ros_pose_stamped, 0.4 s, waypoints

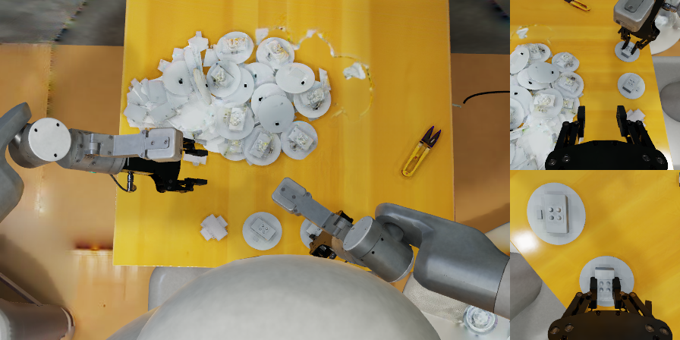R 232 -87 22, 17 24 -96, 82 -57 1, 17. L 317 120 154, 1 -79 -61, -100 -2 0, 38. Camera 124 22 1261, 17 1 -99, 4 -100 0
right_pose: {position: {x: 0.2321, y: -0.0872, z: 0.0225}, orientation: {x: -0.875, y: -0.461, z: -0.133, w: 0.067}}
right_gripper: {position: 0.0173}
left_pose: {position: {x: 0.3166, y: 0.1202, z: 0.1542}, orientation: {x: 0.641, y: -0.630, z: 0.313, w: 0.308}}
left_gripper: {position: 0.0383}

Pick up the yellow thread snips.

right_pose: {position: {x: 0.2310, y: -0.0877, z: 0.0256}, orientation: {x: -0.875, y: -0.461, z: -0.133, w: 0.067}}
right_gripper: {position: 0.0329}
left_pose: {position: {x: 0.3166, y: 0.1201, z: 0.1543}, orientation: {x: 0.641, y: -0.630, z: 0.313, w: 0.308}}
